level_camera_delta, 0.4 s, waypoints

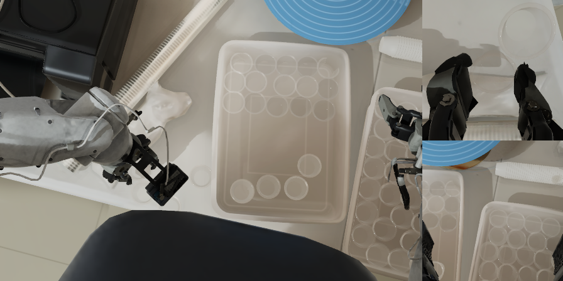R 332 805 210, 4 58 81, 100 0 -5, 120. L -142 997 123, 15 98 -14, -66 0 -75, 40. Camera 1029, 0 98 17, 100 0 0

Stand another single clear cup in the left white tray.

R500500500500500500500 L500491501500500500497
